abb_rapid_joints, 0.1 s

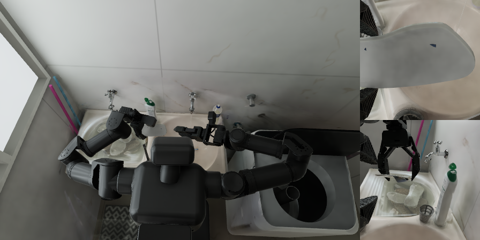R joints 82 -105 -63 -141 -151 5 -11, 331 -6 301, 28 84 -46, 2 -49 -87, 53. L joints -32 55 -39 -133 -22 42 -88, 382 164 198, 8 -29 -95, -95 27 -17, 78. Camera -196 -38 1363, 49 1 -87, 4 -100 1
T_ROB_R: MoveAbsJ [82.5,-104.7,-63.3,-140.9,-150.9,5.3,-10.6], vmax, fine, tool0;
T_ROB_R: g_MoveTo 52.8;
T_ROB_L: MoveAbsJ [-32.0,55.4,-39.2,-133.0,-21.9,42.1,-88.2], vmax, fine, tool0;
T_ROB_L: g_MoveTo 78.1;

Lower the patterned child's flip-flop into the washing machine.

T_ROB_R: MoveAbsJ [82.9,-106.8,-63.2,-140.7,-151.0,3.3,-10.6], vmax, fine, tool0;
T_ROB_R: g_MoveTo 52.1;
T_ROB_L: MoveAbsJ [-32.1,55.4,-39.4,-133.0,-21.9,42.1,-88.2], vmax, fine, tool0;
T_ROB_L: g_MoveTo 36.9;
